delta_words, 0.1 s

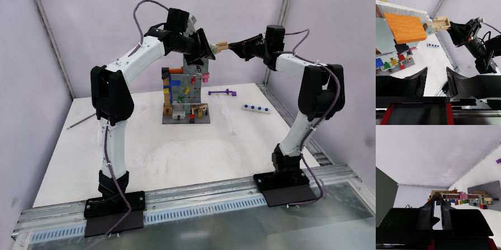R 195 355 967, -50 7 86, 19 98 3, 12. L 72 363 852, 63 40 66, 74 -56 -37, 52. Camera 727, 0 63 77, 100 0 0

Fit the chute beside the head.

R down 1 away 1 open 28 L right 0
